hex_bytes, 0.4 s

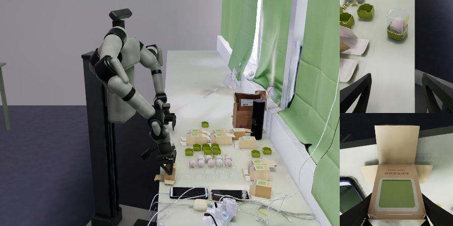R 3 793 1449, 22 97 -5, 17 1 98, 48. L -15 794 1918, 11 44 -89, -99 1 -12, 64. Base. Camera 844, 0 34 94, 100 0 0

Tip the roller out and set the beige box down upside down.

8108098407FB7FE7F847E800800800800800800467800800800
